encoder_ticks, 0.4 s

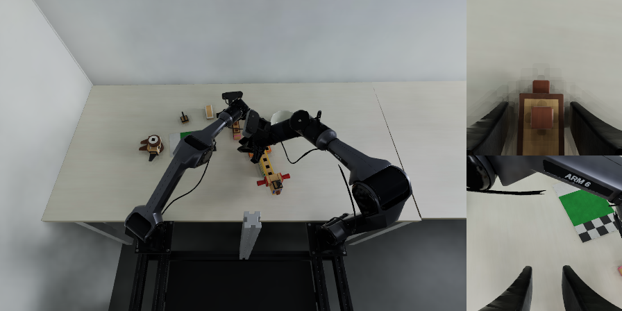R joints 31 87 -61 52 49 -78, 259 -5 224, 10 71 -70, 98 -19 -5, 24. L joints -36 155 -136 26 55 -54, 545 28 16, 51 7 -86, 13 -99 -1, 51. Camera -170 16 934, 48 1 -88, 2 -100 0
2406,3043,1357,2640,2604,1158,24,1643,3813,497,2341,2670,1438,51

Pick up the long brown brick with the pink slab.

2406,3043,1357,2640,2604,1158,25,1646,3813,499,2340,2664,1439,51
